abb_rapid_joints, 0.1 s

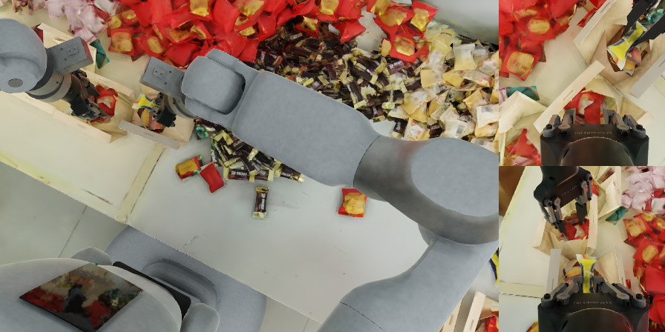R joints 16 77 -83 93 65 -35 -16, 358 167 84, -6 50 -86, 99 12 0, 18. L joints 125 40 -38 -120 -103 24 -12, 315 280 50, 10 -9 -99, -67 -75 0, 45. Camera 211 -116 960, 14 7 -99, 44 -90 0
T_ROB_R: MoveAbsJ [16.2,77.4,-83.5,93.4,64.9,-34.5,-16.1], vmax, fine, tool0;
T_ROB_R: g_MoveTo 17.8;
T_ROB_L: MoveAbsJ [124.8,39.7,-37.9,-120.3,-102.8,23.6,-11.8], vmax, fine, tool0;
T_ROB_L: g_MoveTo 45.1;

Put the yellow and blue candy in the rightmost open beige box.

T_ROB_R: MoveAbsJ [16.9,79.2,-87.5,91.7,67.0,-31.2,-14.5], vmax, fine, tool0;
T_ROB_R: g_MoveTo 15.5;
T_ROB_L: MoveAbsJ [124.6,40.9,-36.7,-120.2,-103.3,21.9,-11.3], vmax, fine, tool0;
T_ROB_L: g_MoveTo 50.8;
